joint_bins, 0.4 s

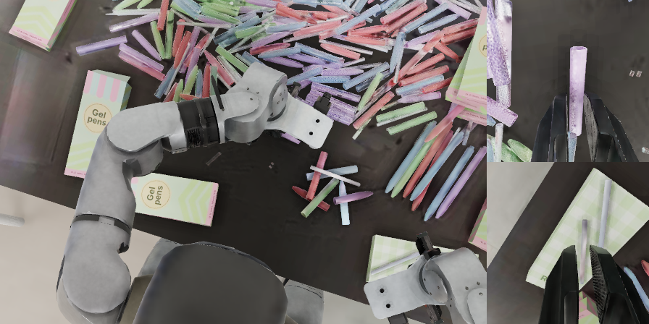R joints -82 -111 101 -36 -5 -8 56, 144 -242 75, -3 1 -100, 77 63 -1, 9. L joints -77 25 -71 20 -5 46 -68, 300 6 25, -4 -20 -98, -99 16 0, 11. Camera 92 -3 951, 15 5 -99, 32 -95 0

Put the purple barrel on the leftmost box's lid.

128 128 128 128 128 128 128 26 93 143 133 105 120 151 96 0
